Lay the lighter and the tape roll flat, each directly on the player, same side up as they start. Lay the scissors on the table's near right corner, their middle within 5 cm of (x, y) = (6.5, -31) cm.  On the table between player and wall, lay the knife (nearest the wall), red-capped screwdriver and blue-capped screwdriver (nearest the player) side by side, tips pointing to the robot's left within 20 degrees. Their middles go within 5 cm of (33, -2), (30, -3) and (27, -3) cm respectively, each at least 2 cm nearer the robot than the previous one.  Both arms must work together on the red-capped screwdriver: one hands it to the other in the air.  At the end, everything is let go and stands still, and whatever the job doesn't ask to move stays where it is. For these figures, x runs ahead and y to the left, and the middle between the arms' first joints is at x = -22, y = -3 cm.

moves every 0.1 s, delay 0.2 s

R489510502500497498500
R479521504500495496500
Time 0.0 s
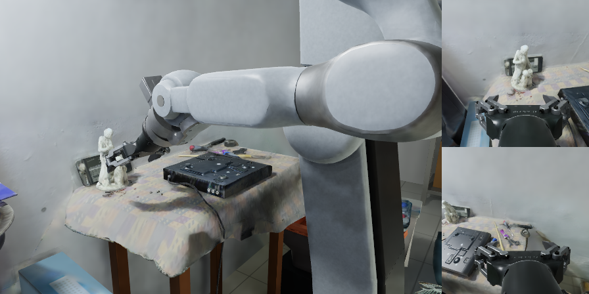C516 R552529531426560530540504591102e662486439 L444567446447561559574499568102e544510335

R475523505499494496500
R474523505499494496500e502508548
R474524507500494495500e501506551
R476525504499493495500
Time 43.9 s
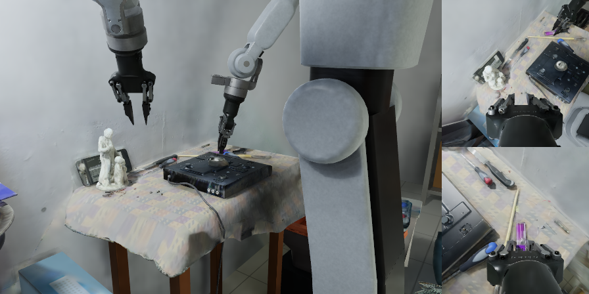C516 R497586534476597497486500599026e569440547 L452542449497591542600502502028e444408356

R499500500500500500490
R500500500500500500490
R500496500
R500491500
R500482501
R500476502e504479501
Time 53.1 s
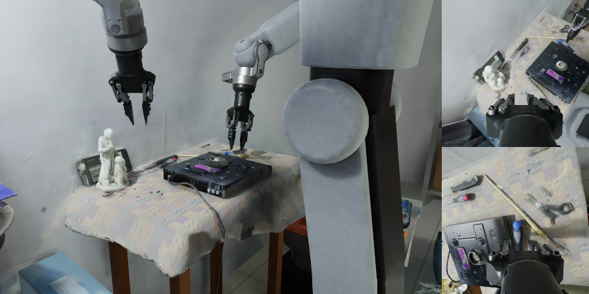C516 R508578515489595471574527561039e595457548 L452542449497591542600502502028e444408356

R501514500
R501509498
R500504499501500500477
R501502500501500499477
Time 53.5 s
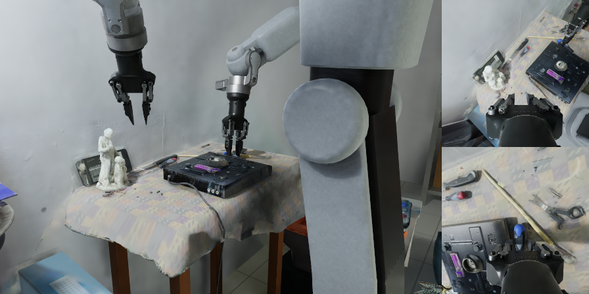C516 R506584514492596472573524563035e588461547 L452542449497591542600502502028e444408356

R501501499500500499484
R501501499500500500487
R501501500500500500487
R502501500500500500487
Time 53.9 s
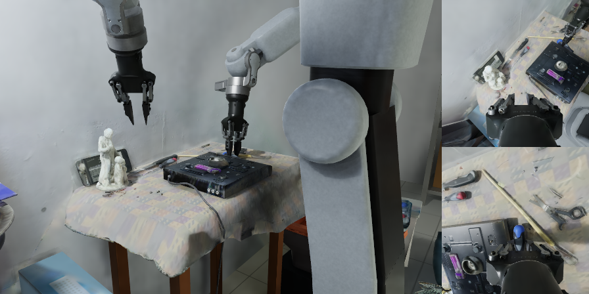C516 R506585514493596473574524563026e588461547 L452542449497591542600502502028e444408356

R502495500
R501488500
R499477500
R498469501
R497466501
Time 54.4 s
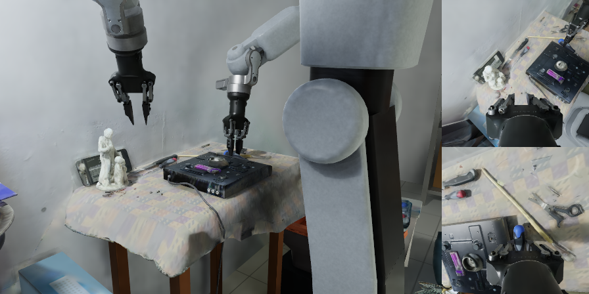C516 R507582513493596473574523563026e589460547 L452542449497591542600502502028e444408356

R497467500
R497480500
R497492500
R500499500
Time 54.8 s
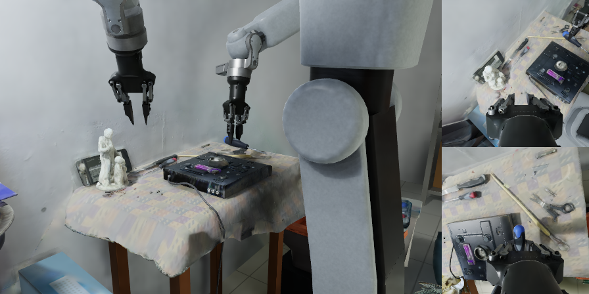C516 R507571513493596473574523563026e592454548 L452542449497591542600502502028e444408356

hold
R493497499500508500490
R486494498500516500490
R482493497500517500490
R482494496500517499490
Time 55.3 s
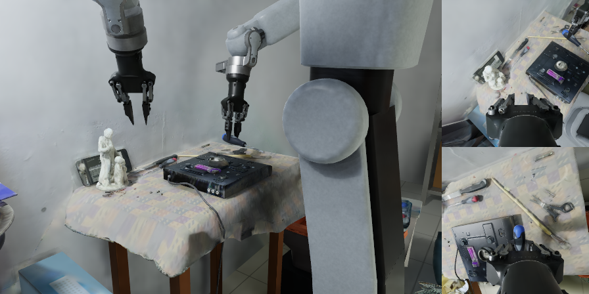C516 R505569514491596474579523557026e592454548 L452542449497591542600502502028e444408356

R481495496500517499490e501523495
R481496496499517499490e505532492
R481497496498518498490
R481498499498518497490
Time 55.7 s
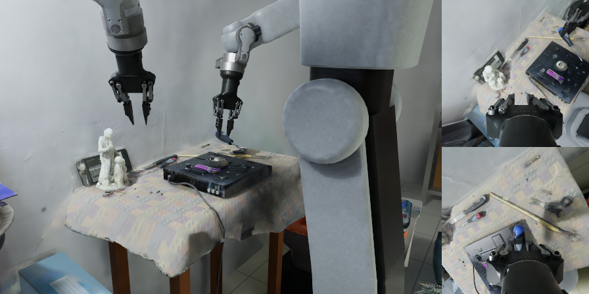C516 R498567514486596478591521535026e592459547 L452542449497591542600502502028e444408356

R479498500498518498490e495532488
R480499500498518497490
R481499499499518498490
R480499498499518499490
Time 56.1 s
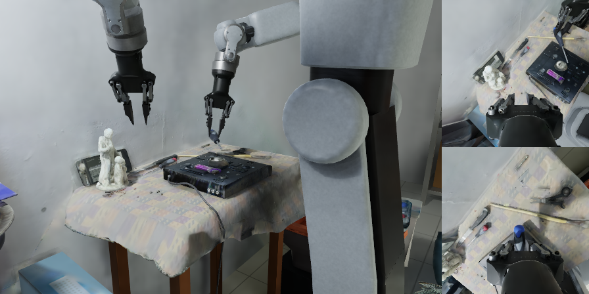C516 R490567514485597480598517509026e591471543 L452542449497591542600502502028e444408356

R483500496500517499490e493528485
R483500495500517499490e493531483
R482501490499518501490
R482501492501518501490
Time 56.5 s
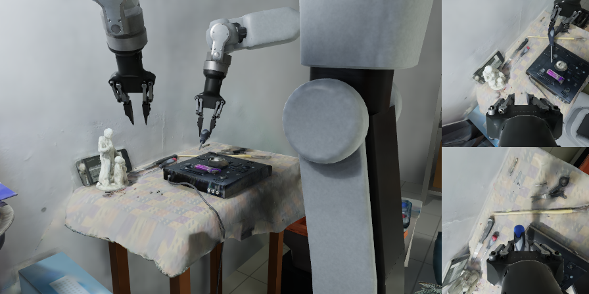C516 R483567515482597485597515483026e587479539 L452542449497591542600502502028e444408356

R483501492502517502490e493526481
R482500489502517503490e494532476
R485502486500518502490
R485503487501516502490
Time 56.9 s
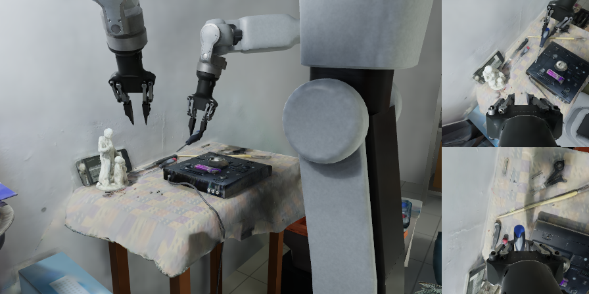C516 R476567514478597493589518458026e584488533 L452542449497591542600502502028e444408356

R486511492502512502490e492524476
R490521493501508501490e495527472
R496526494498505500490
R498522499
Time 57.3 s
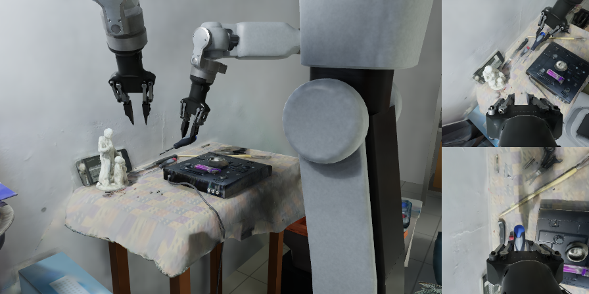C516 R471570511474597500579521442026e581497525 L452542449497591542600502502028e444408356

R499517501
R499514499e500512485
R498511499e500513484
R499509498
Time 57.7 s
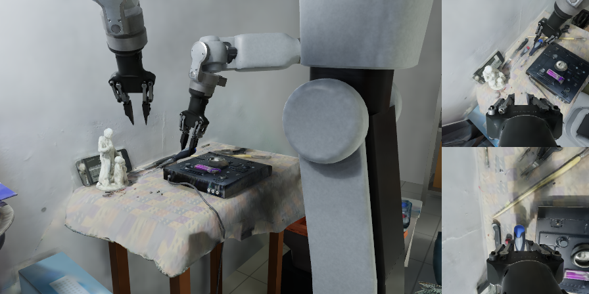C516 R470579510474597500577521440026e581503519 L452542449497591542600502502028e444408356

R500507499
R499506500
R498505500
R499506500e500508489
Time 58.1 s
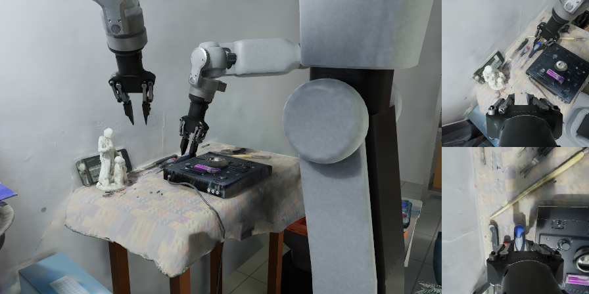C516 R470582510474597500577520439026e581506515 L452542449497591542600502502028e444408356

R499506500e500509487
R500504498
hold
hold
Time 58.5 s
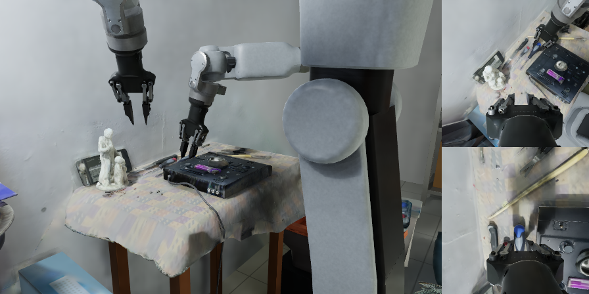C516 R470585510474597500577521439026e581508512 L452542449497591542600502502028e444408356

hold
R500501500500500500514
R500501500500500500510
R502489499500500500507
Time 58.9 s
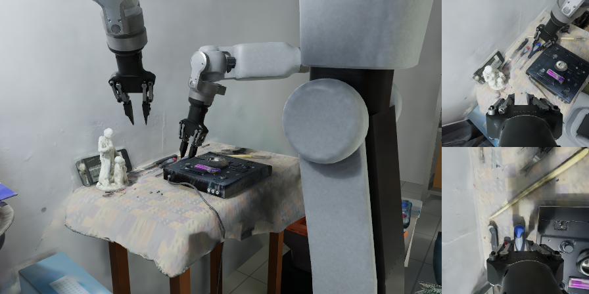C516 R470585510474597500577521439027e581508512 L452542449497591542600502502028e444408356

R502477500
R505470506503492501500e507494510
R509470511505484501500e511490516
R511481511505482501500
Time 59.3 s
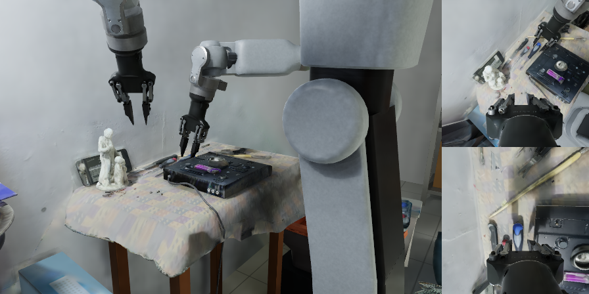C516 R471580509475597499578520441035e582507514 L452542449497591542600502502028e444408356

R510491512505482501500
R512498509505482500500
R511499510505482501500
R510498510505481501500
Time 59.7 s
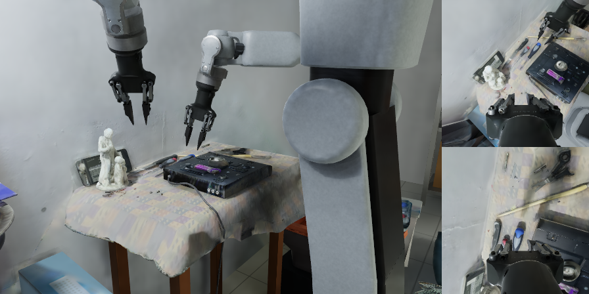C516 R476574513474597499590524465035e587503519 L452542449497591542600502502028e444408356

R511499511505482500500e511481520
R510498510505482501500e510480520
R511498511505481501500
R512499510505482500500
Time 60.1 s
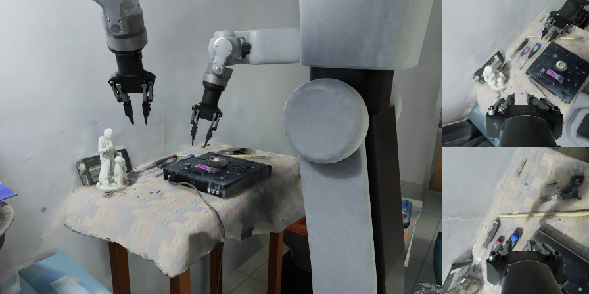C516 R480574515474596498596526492035e592498525 L452542449497591542600502502028e444408356

R511499510505482500500
R510499510505482501500
R511499511505482501500
R511499510505482501500
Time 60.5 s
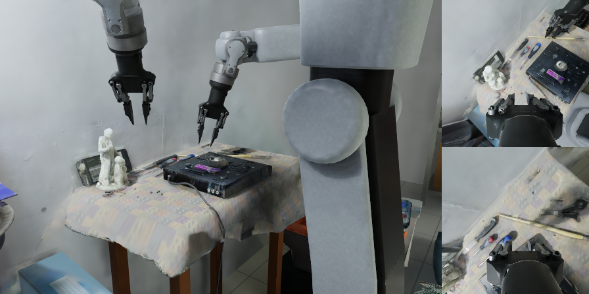C516 R485574518474596497594526520035e596492530 L452542449497591542600502502028e444408356

R511498510505482501500
R511499510505482500500
R511499510505482500500
R511499510505482501500
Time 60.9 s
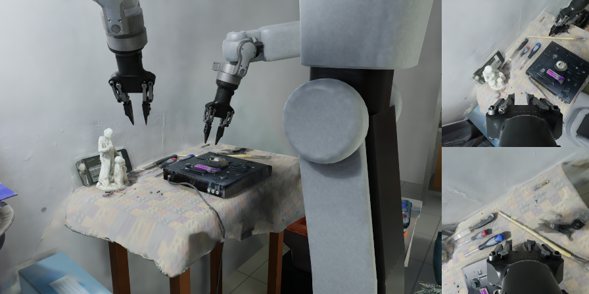C516 R489574522474596497585525547035e601488534 L452542449497591542600502502028e444408356

R512499510505482500500
R512499509504482500500
R510498509504482501500e504476513
R512499511505482500500e501467518
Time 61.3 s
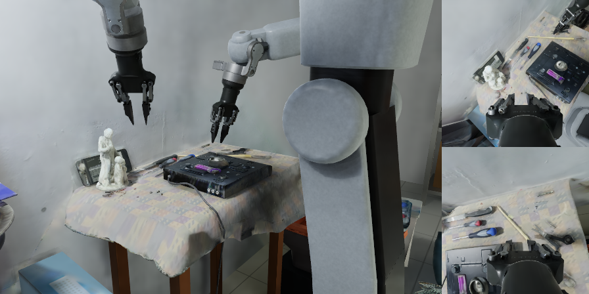C516 R494574525474597497569521570035e604482537 L452542449497591542600502502028e444408356

R513499511506481500500
R512499511505481500500
R514500511505482499500e490453518
R514500513506482499500
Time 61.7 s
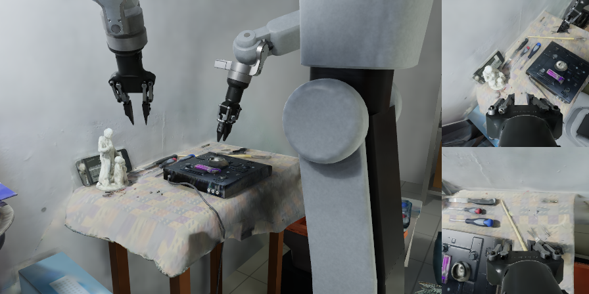C516 R498574527474596495547517587035e604470543 L452542449497591542600502502028e444408356

R513499513505482500500
R514501511505482500500
R514503513505482500500
R513507510504483500500
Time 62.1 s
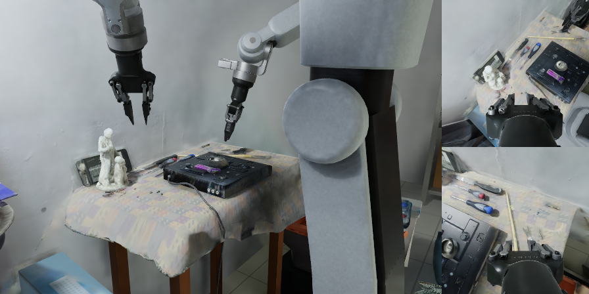C516 R503574531475597495521510597035e601456548 L452542449497591542600502502028e444408356

R511508511504486500500e492483503
R509508508503490500500e489482503
R507506508503492499500
R505505505502493500500
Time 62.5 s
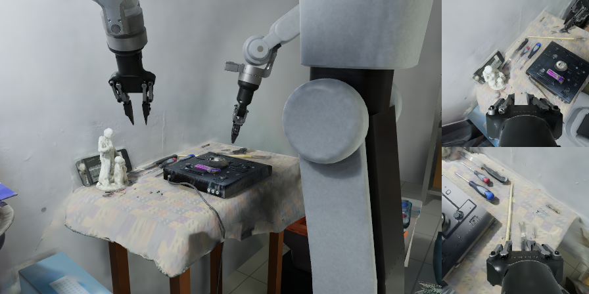C516 R508577535475597495498504600035e600450549 L452542449497591542600502502028e444408356

R503504504501494500500
R504504503501495500500e487486502
R503504504501495500500e485484502
R505504505501494500500
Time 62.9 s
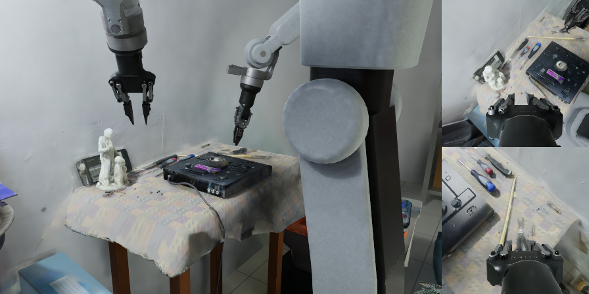C516 R511579537476597496488502599035e597447549 L452542449497591542600502502028e444408356

R503503505501496500500
R502502502
Re494494500
Re495494500
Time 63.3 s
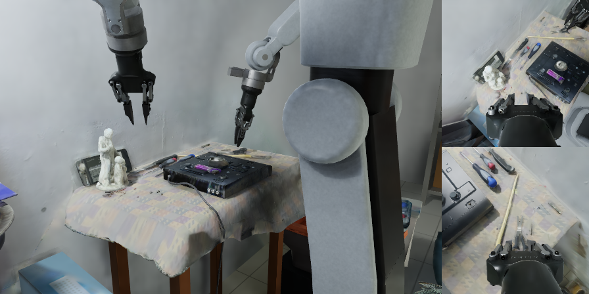C516 R512580538476597495482500598035e594444550 L452542449497591542600502502028e444408356

hold
hold
hold
R498501501500500500495
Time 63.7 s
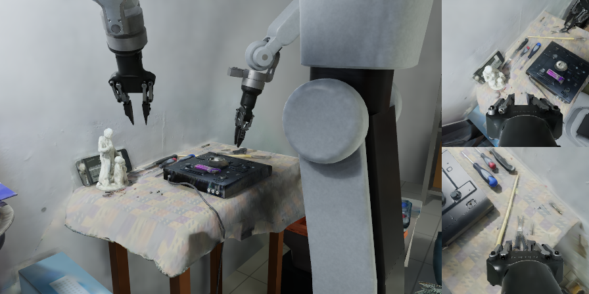C516 R512581538477597495482500598035e592443550 L452542449497591542600502502028e444408356

R496502500500500500495
R495503499
R495504498e485495499
R494504498e483493499
R496504500
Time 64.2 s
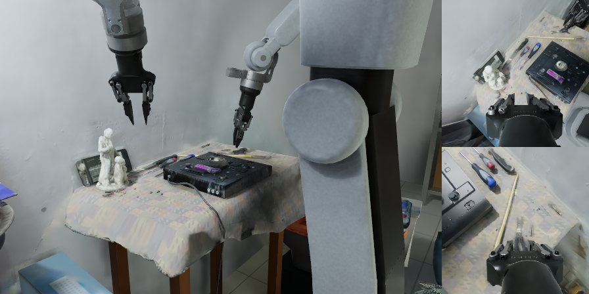C516 R511581538476597495482501598031e590443550 L452542449497591542600502502028e444408356

R496504500
R496504500
R496504498e487496499
R495504498e485495498
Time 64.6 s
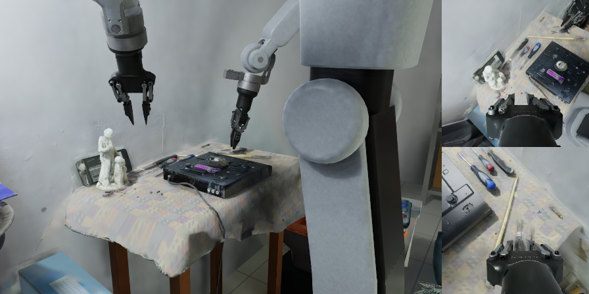C516 R508583538476597495482500598031e585442550 L452542449497591542600502502028e444408356

R496504500
R496504501
R497505500
R498506498
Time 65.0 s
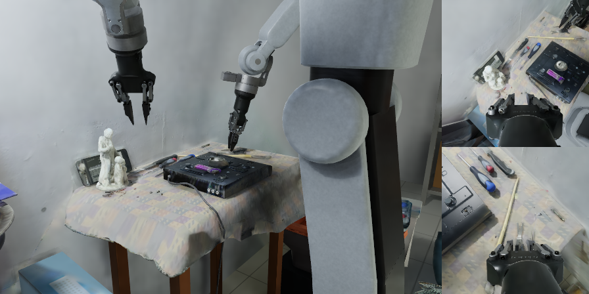C516 R506584538476597495482500598031e581441549 L452542449497591542600502502028e444408356

R498504498e491498498
R499504499e490497498
R501504501
R501504501
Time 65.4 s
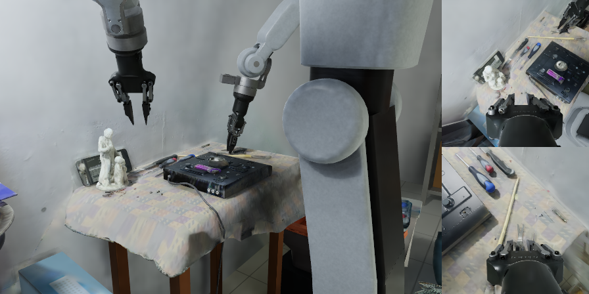C516 R505586537476597495482501598031e579442549 L452542449497591542600502502028e444408356

R500504500
R501505499
R500500500
R500500500
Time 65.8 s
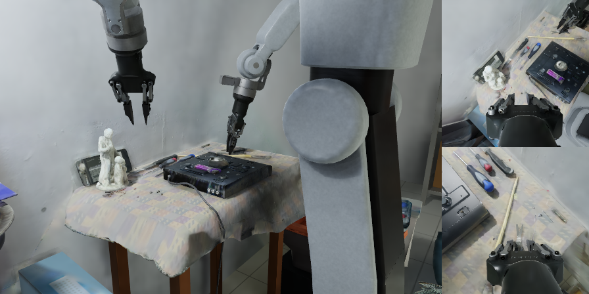C516 R505587538476597496482500598031e577442549 L452542449497591542600502502028e444408356

hold
hold
R501501499
R501502499
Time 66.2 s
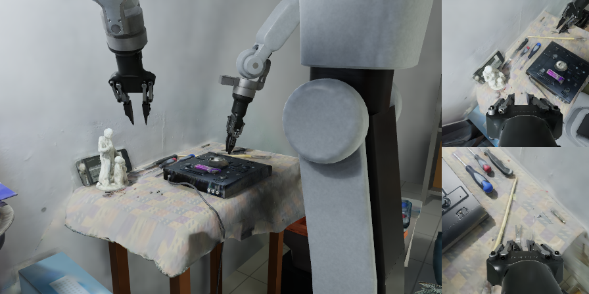C516 R505587538476597496482500598031e577442548 L452542449497591542600502502028e444408356

R501502499500500500492
R501502499500500500492
R502502499500500500472
R502502499500500500476
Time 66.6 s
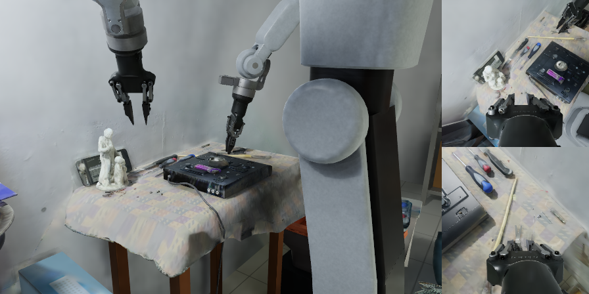C516 R504587538476597496482500598027e577442548 L452542449497591542600502502028e444408356

R501501499500500500486
R501501499500500500486
R501501500500500500486
R501496500
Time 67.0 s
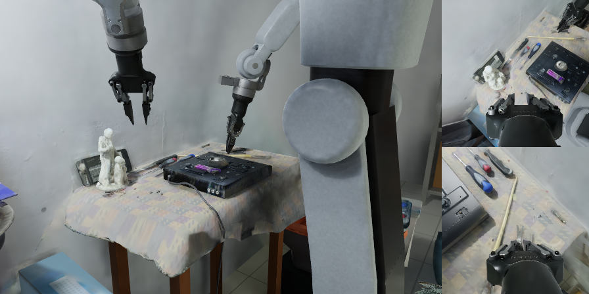C516 R504587538476597496482500598016e577442548 L452542449497591542600502502028e444408356

R501490500
R501481500
R499475501e505479501
R498474501e505478501
R498475501
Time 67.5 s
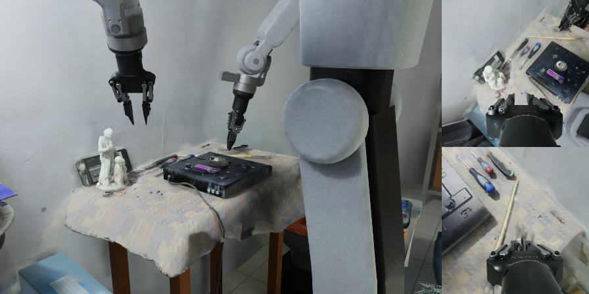C516 R505583537476597495482500598016e579439549 L452542449497591542600502502028e444408356

R499485501
R500494500
R501499500
hold
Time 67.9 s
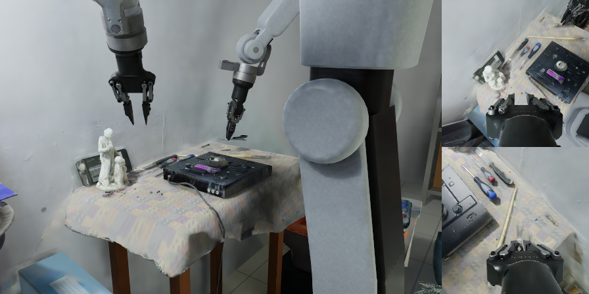C516 R505575538476597496482500598016e581433549 L452542449497591542600502502028e444408356

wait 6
R513501493500495500490
R526502485500490500490
R530503482499490500490
R529502481499490500490
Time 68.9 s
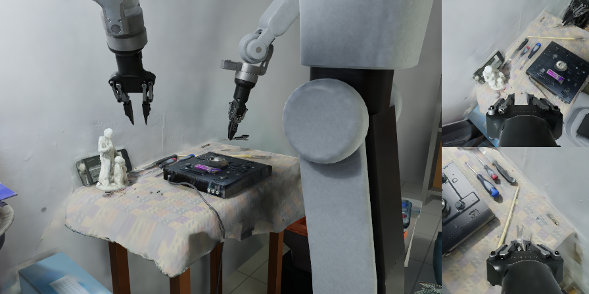C516 R508575537476597495477499597016e582432549 L452542449497591542600502502028e444408356

R530502481500489500490
R529502482500490500490
R529502481499490499490
R530502481499489500490
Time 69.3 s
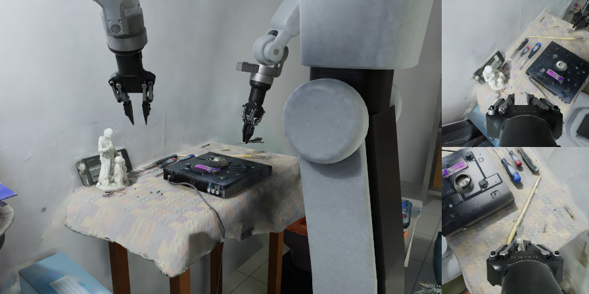C516 R520576530477597492462499593016e588430550 L452542449497591542600502502028e444408356

R528502482499490500490e519501501
R530503482499490499490e521503500
R528504482500490500490
R527504482499491500490
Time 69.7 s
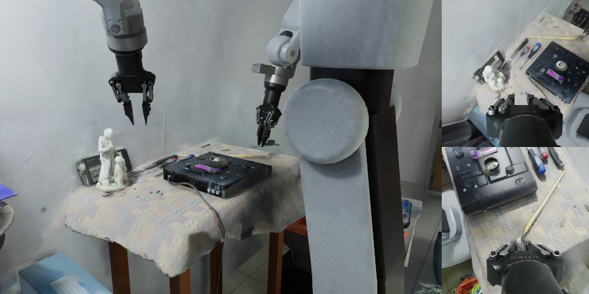C516 R532577523479597488448499585016e594428550 L452542449497591542600502502028e444408356

R516502489499495500490
R509506494
R507511495
R509513494500499500490
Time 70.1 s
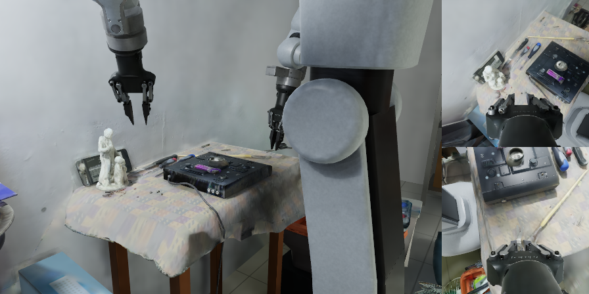C516 R541579518481597486440500580016e598429550 L452542449497591542600502502028e444408356

R508511496
R506509497
R505507497
R503505498
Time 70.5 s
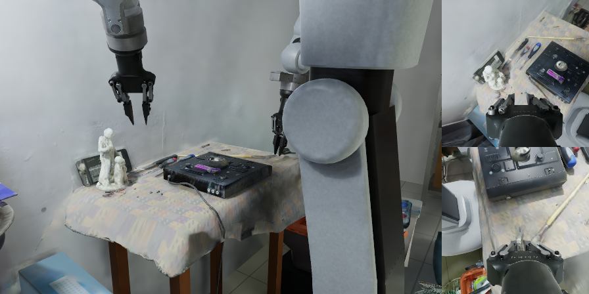C516 R544583516481597485439500580016e598431550 L452542449497591542600502502028e444408356

R501505499
R500507500
R499507500
R498507500
